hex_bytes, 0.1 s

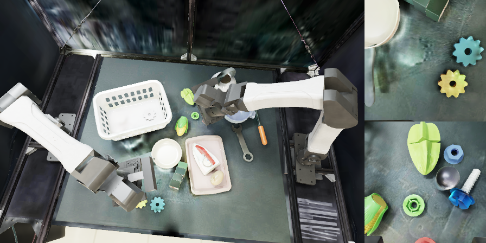R 116 777 358, -25 89 37, 87 4 48, 27. L -178 738 100, 23 97 10, 20 5 -98, 74. Camera 832, 2 91 41, 100 -2 0

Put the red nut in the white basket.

8CF7577AF7E7812778FFF800800800800800800007
